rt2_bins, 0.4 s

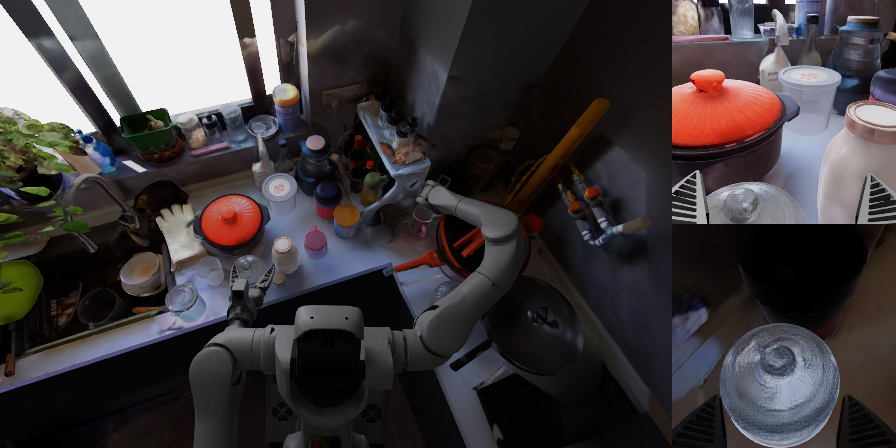R 656 -423 63, 43 -30 -85, -57 -82 0, 90. L 337 259 155, 92 -1 -39, 0 -100 1, 119. Camera -156 4 1301, 50 -2 -86, 0 -100 2

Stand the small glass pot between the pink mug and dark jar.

0 127 128 159 128 128 128 65 128 128 128 128 128 128 2
